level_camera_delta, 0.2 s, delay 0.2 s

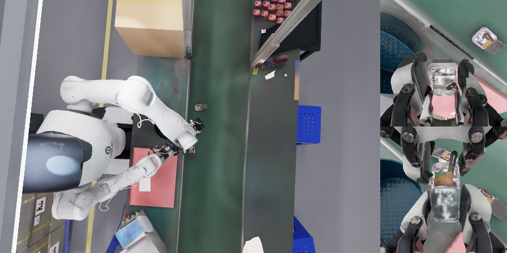R -63 1163 -35, 68 49 54, 62 0 -79, 37. L -25 1165 -5, 0 100 0, 61 0 -79, 37. Camera 1281, 0 100 5, 100 0 0

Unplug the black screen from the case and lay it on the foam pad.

R503490502500500500463 L501500501500500500463
